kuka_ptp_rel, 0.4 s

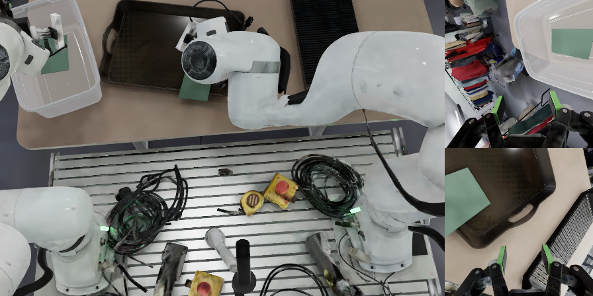R joints -3 -6 58 -133 -38 129 27, 386 -51 122, 50 -25 -83, 65 -52 55, 57. L joints -1 -45 13 -164 63 163 40, 455 475 241, 72 27 -64, -65 -6 -75, 73. Camera -174 13 1043, 33 -1 -94, -7 -100 -2

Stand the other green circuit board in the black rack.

R: PTP_REL {A1 6.31, A2 15.67, A3 4.17, A4 10.72, A5 -11.64, A6 -18.97, A7 7.18}
R: GRIP(45.0)
L: GRIP(73.4)
